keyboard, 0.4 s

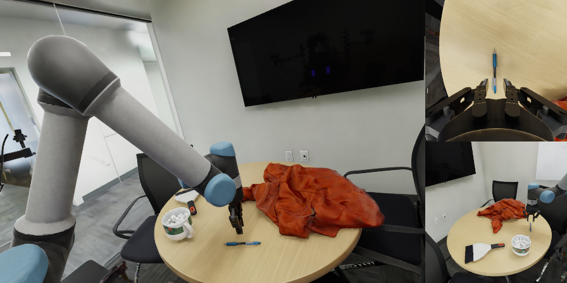R -15 481 629, 0 100 -1, 21 1 98, 32. Camera 561, -6 25 97, 97 23 0

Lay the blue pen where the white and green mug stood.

> a10 f25 s1 x1
